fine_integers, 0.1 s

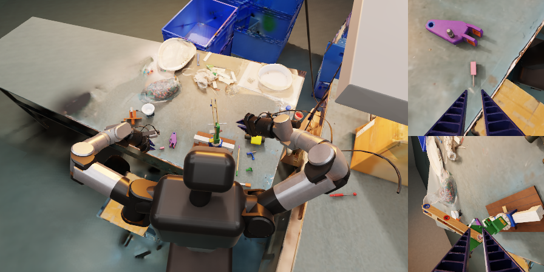R 459 -165 247, 54 55 -64, -46 -44 -77, 21. L 383 306 43, 16 -47 -87, -95 -32 0, 24. Camera -172 -22 1221, 49 3 -87, 8 -100 1
45904,-16509,24732,-21178,8891,-3976,2114,38276,30576,4281,22527,-16251,5996,2392

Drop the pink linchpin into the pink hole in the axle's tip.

45915,-16510,24744,-21182,8892,-3981,2238,38444,30164,3072,22619,-16176,6036,2280
